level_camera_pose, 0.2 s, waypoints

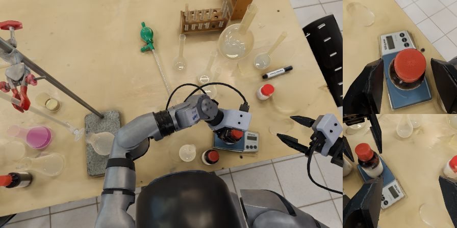R 316 528 113, -62 56 55, 67 1 75, 60. L 197 591 109, 73 63 -28, -35 -1 -94, 52. Camera 691, 0 96 27, 100 0 0
R579632278438556555567501575060 L549648277573563472465499406052

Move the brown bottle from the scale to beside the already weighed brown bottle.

R579632278438556555567501574060 L549648277573562471465498407048
